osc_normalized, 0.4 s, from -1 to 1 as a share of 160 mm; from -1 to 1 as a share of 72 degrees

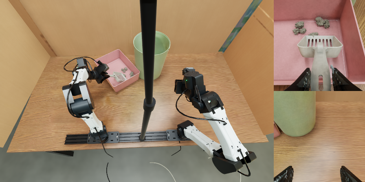R 223 -211 309, 81 -1 -58, -1 -100 0, 51. L 400 237 157, 46 -64 -62, -84 -55 -5, 21. Camera -189 48 909, 51 -2 -86, -3 -100 0

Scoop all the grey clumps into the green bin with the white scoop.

[0.000, 0.000, 0.000, 0.000, 0.000, 0.000, -0.10, 0.129, -0.189, -0.005, 0.000, 0.000, 0.004, 1.00]
